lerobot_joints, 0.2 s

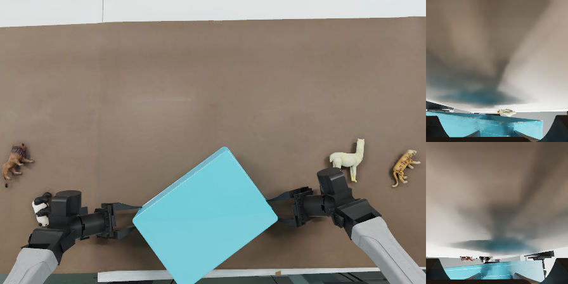R joints 18 113 69 -32 -44 106, 328 -150 63, -5 71 -71, -99 -11 -3, 45. L joints -5 102 54 -30 45 -106, 315 229 74, 9 -72 -68, 99 10 2, 45. Camera 409 8 865, 14 1 -99, -2 -100 -1
{"right_j1.pos": 17.5, "right_j2.pos": 113.4, "right_j3.pos": 68.7, "right_j4.pos": -32.5, "right_j5.pos": -43.5, "right_j6.pos": 105.6, "right_grip.pos": 60, "left_j1.pos": -5.1, "left_j2.pos": 101.9, "left_j3.pos": 54.1, "left_j4.pos": -29.8, "left_j5.pos": 45.4, "left_j6.pos": -105.9, "left_grip.pos": 60}

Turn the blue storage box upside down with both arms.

{"right_j1.pos": 20.0, "right_j2.pos": 113.0, "right_j3.pos": 69.6, "right_j4.pos": -32.2, "right_j5.pos": -47.3, "right_j6.pos": 106.3, "right_grip.pos": 53, "left_j1.pos": -7.5, "left_j2.pos": 104.1, "left_j3.pos": 56.5, "left_j4.pos": -30.6, "left_j5.pos": 47.8, "left_j6.pos": -106.4, "left_grip.pos": 55}
